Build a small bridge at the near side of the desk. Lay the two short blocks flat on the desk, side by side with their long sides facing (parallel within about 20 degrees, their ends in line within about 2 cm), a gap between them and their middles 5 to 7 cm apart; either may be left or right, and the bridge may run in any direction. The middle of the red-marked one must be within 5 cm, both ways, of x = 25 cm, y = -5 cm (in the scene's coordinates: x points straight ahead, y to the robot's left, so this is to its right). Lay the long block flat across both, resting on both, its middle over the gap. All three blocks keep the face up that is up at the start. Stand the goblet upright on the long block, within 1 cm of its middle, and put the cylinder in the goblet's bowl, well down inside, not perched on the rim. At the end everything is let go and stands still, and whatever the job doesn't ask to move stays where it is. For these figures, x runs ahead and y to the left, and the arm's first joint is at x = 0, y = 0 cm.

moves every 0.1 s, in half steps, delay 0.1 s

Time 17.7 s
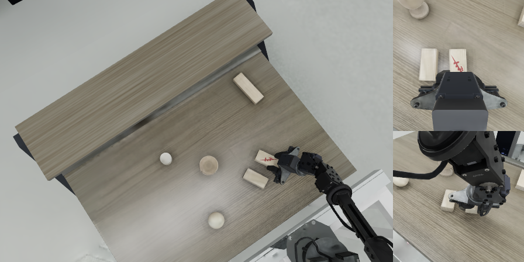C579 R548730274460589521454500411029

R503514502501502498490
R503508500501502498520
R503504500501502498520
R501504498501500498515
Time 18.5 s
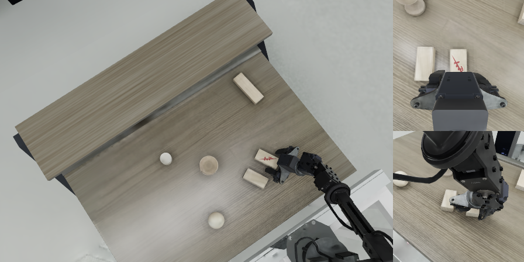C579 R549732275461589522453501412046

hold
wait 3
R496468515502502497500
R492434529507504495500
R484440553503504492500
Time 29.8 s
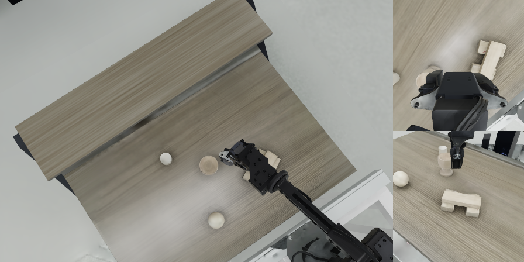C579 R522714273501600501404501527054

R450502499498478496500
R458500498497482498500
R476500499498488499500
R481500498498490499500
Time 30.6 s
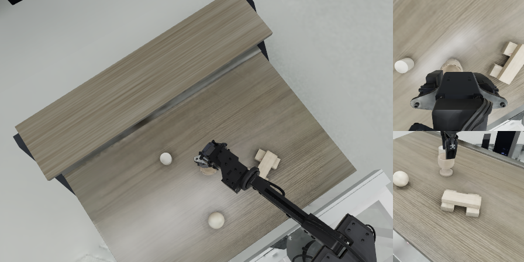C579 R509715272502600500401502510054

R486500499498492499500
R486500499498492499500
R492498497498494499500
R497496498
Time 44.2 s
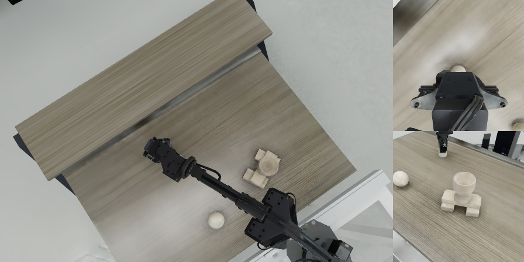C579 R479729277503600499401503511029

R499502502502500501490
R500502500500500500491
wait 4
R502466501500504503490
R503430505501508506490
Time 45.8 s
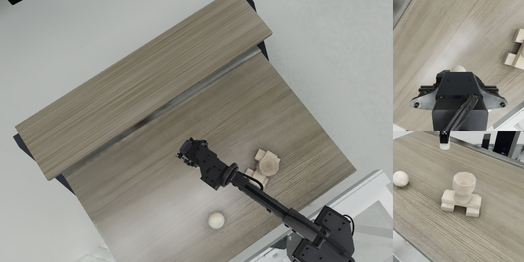C579 R501711273503600499404503528028

R571470500500518503490
R575472498502518504490
R572474498503518502490
R572474498500518503490
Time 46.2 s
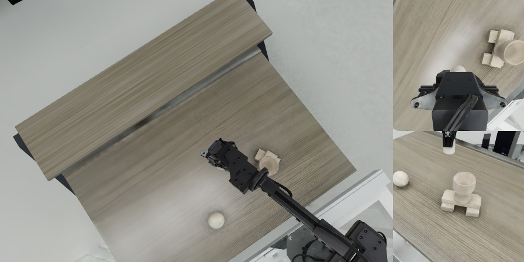C579 R515707271503600499407503537028

R575478498500516503490
R575480498502516501490
R566482501500516503490
R556488500500512503490
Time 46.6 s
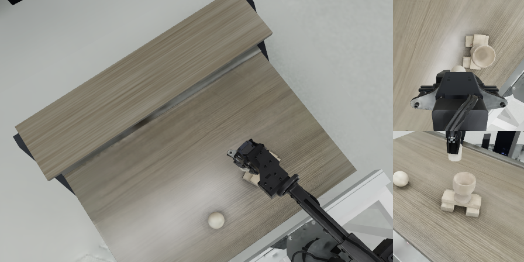C579 R528704270503600499411503546028

R548492500499512502490
R538492500499510502490
R531492499502508501490
R523494500
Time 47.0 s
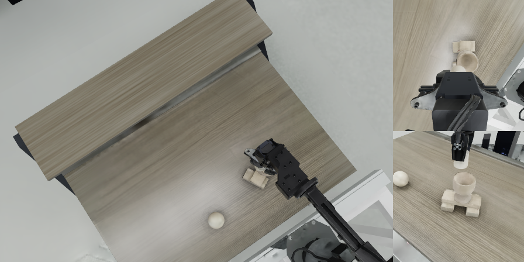C579 R536703270503600498414503551028

R517498501
R516502502500504503490
R516504502500506503490
R516504502
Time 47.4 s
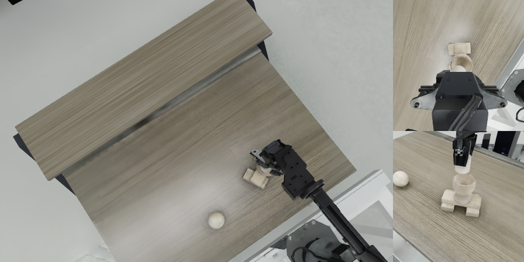C579 R539704270503600499415503553028

R516504502499504502490
R513500503
R509498502
R504496501
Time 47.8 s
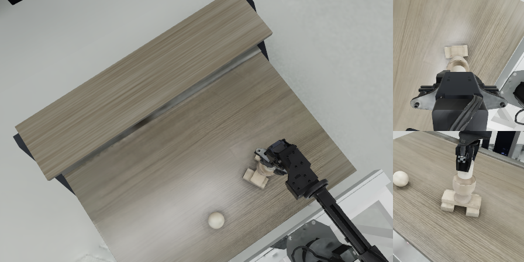C579 R542705270503600498416503554028

R502496501
R502496501
R502496501
R502496501
R502496501
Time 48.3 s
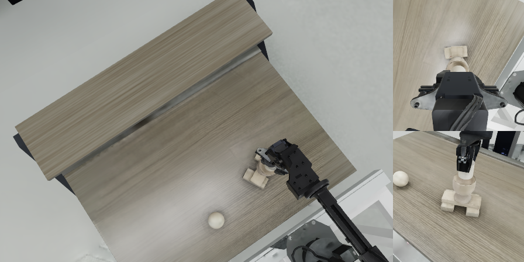C579 R542705271503600498416503555028

hold
hold
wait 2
R500512497
R501522496498500499490
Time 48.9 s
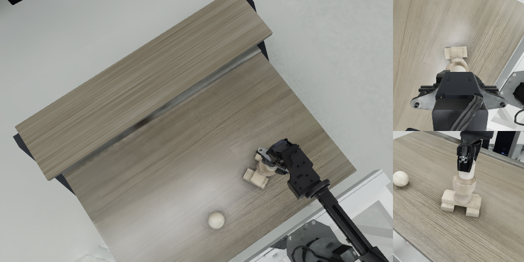C579 R542705271502600499416503555028

R501524496
R501522496497500498490
R499520494
R500518497496500499490
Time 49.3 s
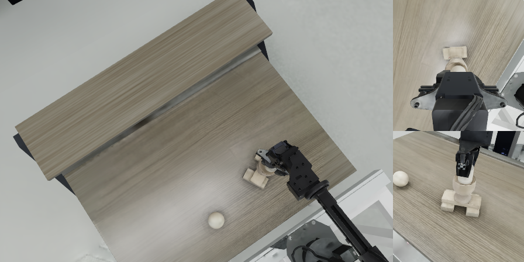C579 R543708270502600499416503555028

R497518500
R495518503502500501490
R496518502
R500512500500500500521
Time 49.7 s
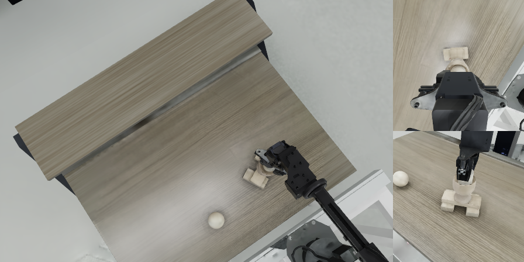C579 R542711271502600499416502555028

R498506499498498499521
R498504499500500500515
R498504499
R498506499
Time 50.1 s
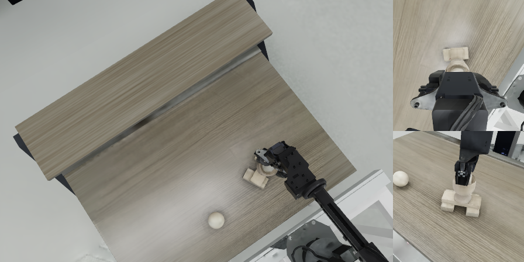C579 R542711271502600499416502555046

R500504500
hold
hold
hold
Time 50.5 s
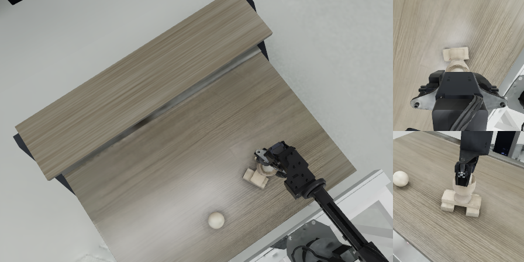C579 R542712271502600499416502555046

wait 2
R499472504503500502500
R497444510506500505500
R516434515503500502509
R531430522502502501509
R536454518500504500506
R526474513
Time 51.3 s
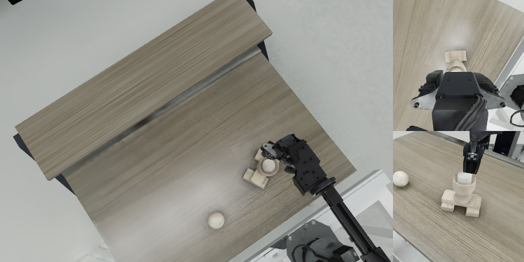C579 R545702273502600500416501554053

R519486505
R516486505498502499500
R516486505
R516486505
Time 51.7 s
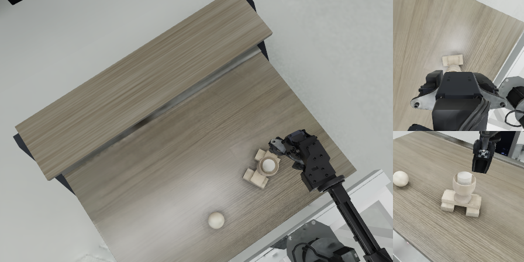C579 R549700275502600500416501555054

R515488504497502500500
R512488501
R507492501
R503494500
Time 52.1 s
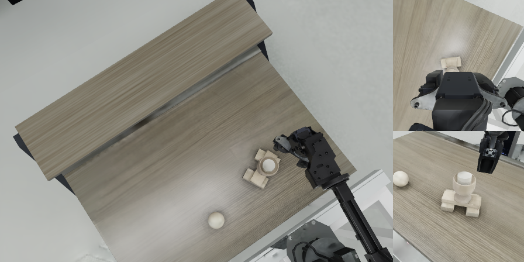C579 R551699276502600499417502555054

R501494498
R501494498
R501494498
R500494500
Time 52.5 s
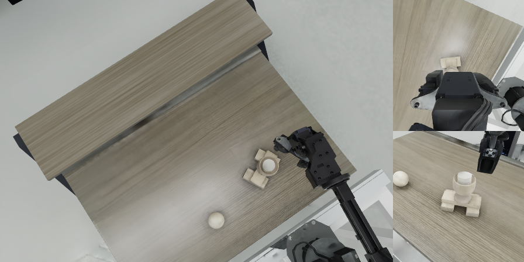C579 R551699275502600499417502555054

R500496500
hold
hold
hold
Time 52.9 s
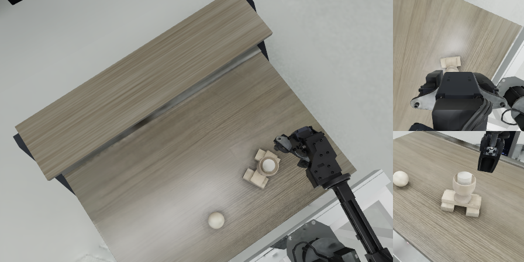C579 R551698276502600499417502555054

hold
hold
hold
hold
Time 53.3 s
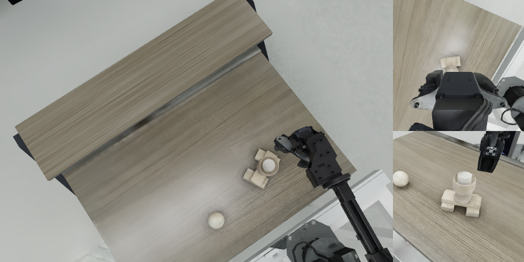C579 R551698275502600499417502555054

hold
hold
hold
hold
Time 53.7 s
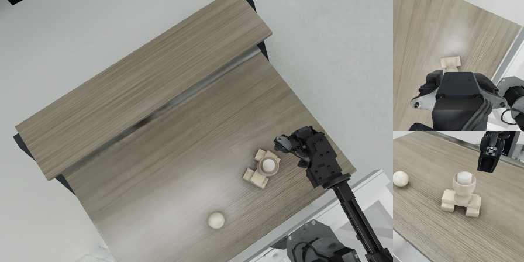C579 R551698275502600499417502555054

hold
hold
hold
hold
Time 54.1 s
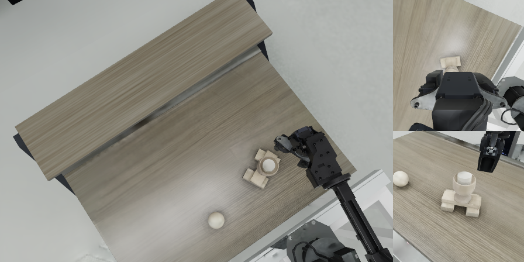C579 R551698275502600499417502555054

done
